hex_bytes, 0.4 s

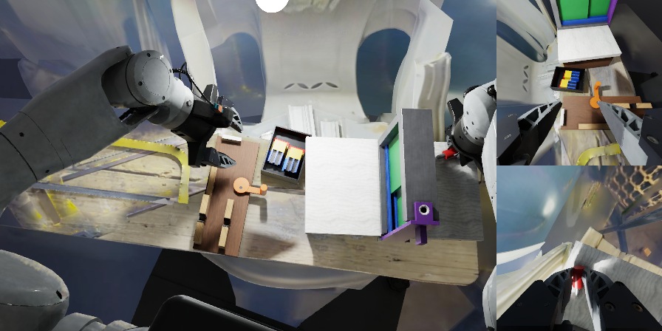R 394 902 300, 11 99 4, 33 1 -95, 16. L -26 866 302, 56 82 -11, -19 0 -98, 60. Camera 992, 0 96 29, 100 0 0

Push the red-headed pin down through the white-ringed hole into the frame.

83788357890EA18731FFF8008008008008008003E8
